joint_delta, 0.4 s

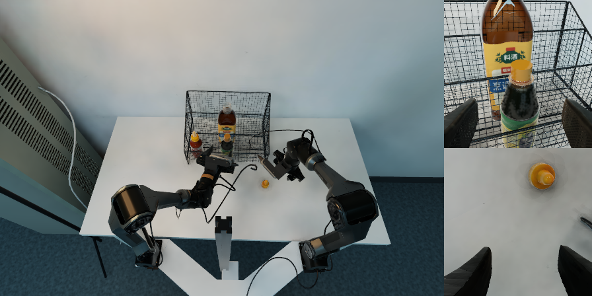R joints 15 89 -59 -2 57 -111, 282 -212 110, 9 0 -100, 78 63 7, 54. L joints -57 93 -36 -51 -53 24, 330 39 187, 94 -29 -19, -29 -96 1, 69. Camera -166 18 1010, 53 2 -85, 2 -100 -1

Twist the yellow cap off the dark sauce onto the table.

R497495494503505501501 L500500500500500500501
